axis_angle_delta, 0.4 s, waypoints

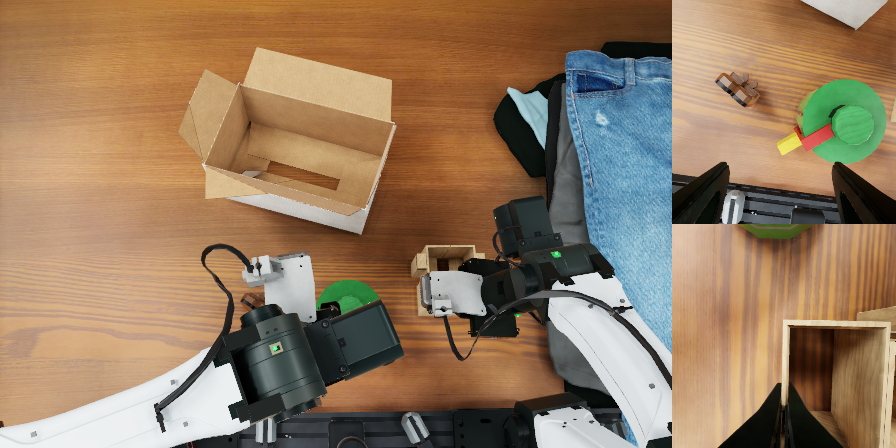R 175 -160 56, 1 36 -93, 100 0 1, 3. L 133 63 175, 37 2 -93, 16 -99 4, 61. Camera 29 35 866, 32 -3 -95, -1 -100 2

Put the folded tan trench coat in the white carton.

right position: 1.3 0.5 7.3; rotation: 0.22 -0.73 -0.65 6.1; gripper: 0.0
left position: 0.1 0.4 -0.3; rotation: 0.92 -0.35 0.17 1.9; gripper: 6.2
